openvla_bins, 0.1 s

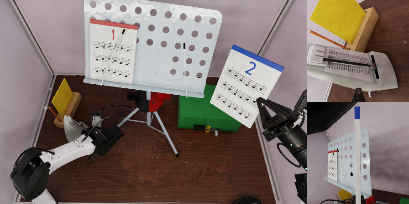R 281 -1 609, -55 -78 29, 72 -26 64, 5. L -310 131 1055, -61 -27 75, 73 17 66, 0. Camera 1113, 1 -53 -85

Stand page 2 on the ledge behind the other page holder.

123 121 135 128 127 124 0 128 128 128 128 128 128 0
